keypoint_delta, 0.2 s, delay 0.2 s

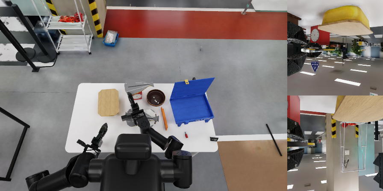R -95 1220 709, -39 0 92, 0 -100 0, 19. L -249 1229 443, 38 0 93, 0 -100 0, 20. Camera 1374, 2 87 49, 100 -2 0

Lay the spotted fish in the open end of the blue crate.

R500498500498480500499517499 L500500500501495500500504500
